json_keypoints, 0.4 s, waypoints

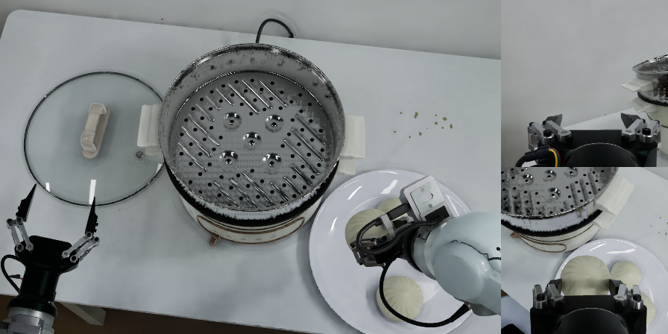R 412 -191 189, 33 24 -91, 55 -83 -2, 69. L 425 286 194, 100 -2 -7, -4 -97 -26, 90. Camera 112 -37 1138, 38 4 -92, 11 -99 0
{"right": {"points": [372.9, -220.1, 298.8, 387.3, -154.2, 190.0, 436.7, -228.3, 188.1]}, "left": {"points": [305.4, 287.9, 202.4, 423.1, 232.8, 179.5, 427.1, 338.8, 208.0]}}

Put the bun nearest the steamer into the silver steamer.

{"right": {"points": [443.9, -147.6, 374.8, 463.7, -84.5, 266.1, 509.2, -156.0, 265.9]}}
